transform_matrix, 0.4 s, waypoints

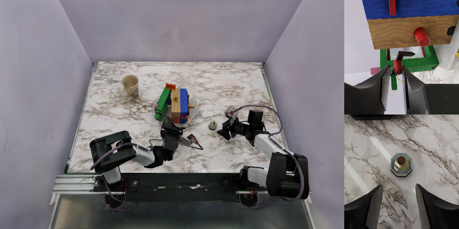R 269 -220 55, 52 69 -51, 80 -61 0, 53. L 275 62 129, 97 -20 -11, -11 1 -99, 19. Camera -162 46 951, 50 -1 -87, -1 -100 1
right matrix: 0.305 0.796 0.523 0.269 0.405 -0.605 0.685 -0.220 0.862 0.002 -0.507 0.055; gripper: 0.053
left matrix: -0.196 -0.112 0.974 0.275 -0.981 0.012 -0.196 0.062 0.011 -0.994 -0.112 0.129; gripper: 0.019

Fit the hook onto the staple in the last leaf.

right matrix: 0.305 0.796 0.523 0.269 0.405 -0.605 0.685 -0.220 0.862 0.002 -0.507 0.056; gripper: 0.054
left matrix: -0.192 -0.170 0.967 0.274 -0.967 -0.133 -0.215 0.061 0.165 -0.976 -0.139 0.142; gripper: 0.020
